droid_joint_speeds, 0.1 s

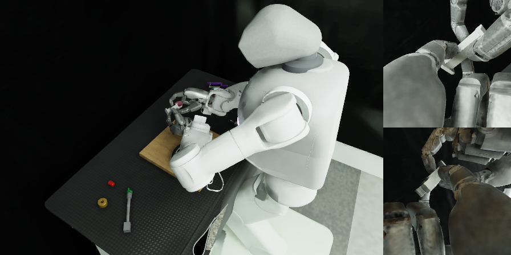R joints 42 -35 23 97 -125 -33 -28, 480 29 219, 52 72 -46, -84 33 -44, 23, tips -42 -80 195, -38 -109 194, -21 -77 97, -3 -80 91, 17 -87 79. L joints 63 -39 -7 98 48 -14 39, 489 46 217, 72 -58 38, 34 -18 -92, 11, tips -40 90 190, -40 108 191, -20 80 101, 0 82 92, 19 85 84. Camera -75 837 1086, 35 -61 -71, -86 -51 1

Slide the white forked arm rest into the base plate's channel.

[0.01, 0.02, 0.00, -0.03, 0.00, 0.00, 0.01, 0.74, 0.000, 0.000, 0.000, 0.000, 0.000, 0.000, 0.000, 0.000, 0.000, 0.000, 0.000, 0.000, 0.000, 0.000, 0.000, 0.00, 0.00, 0.00, 0.00, 0.00, 0.00, 0.00, 1.00, 0.000, 0.000, 0.000, 0.000, 0.000, 0.000, 0.000, 0.000, 0.000, 0.000, 0.000, 0.000, 0.000, 0.000, 0.000]
